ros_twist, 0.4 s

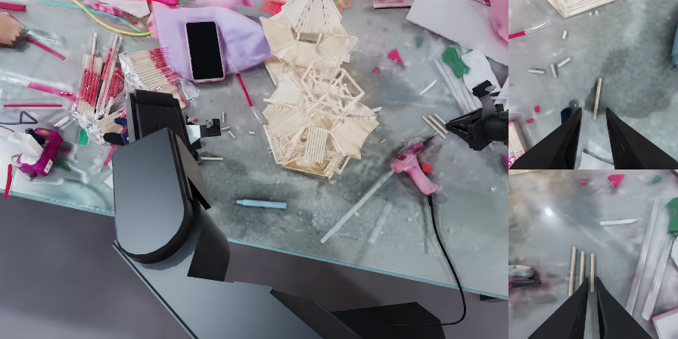R 553 -186 15, 57 33 -75, 51 -86 0, 12. L 516 420 17, 10 -44 -89, -100 -4 -9, 37. Camera 152 368 699, 42 -9 -90, -10 -99 5

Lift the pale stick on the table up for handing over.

right_twist: {linear: {x: 0.000, y: 0.000, z: 0.000}, angular: {x: 0.00, y: 0.00, z: 0.00}}
right_gripper: {position: 0.011}
left_twist: {linear: {x: -0.003, y: -0.002, z: -0.009}, angular: {x: 0.00, y: -0.01, z: 0.00}}
left_gripper: {position: 0.034}
